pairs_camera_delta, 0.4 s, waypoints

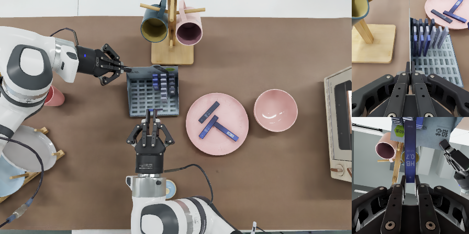R -68 -9 646, 2 -98 22, -98 2 18, 17. L -159 -154 748, 77 6 63, 2 99 -12, 3. Camera 854, 0 -12 -99

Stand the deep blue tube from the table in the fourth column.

R: position x=-12 y=-51 z=+10 rotation rx=+0.2 ry=-8.9 rz=-0.6 grip=-17 | L: position x=-5 y=+0 z=+3 rotation rx=-0.6 ry=-0.6 rz=+0.3 grip=-3
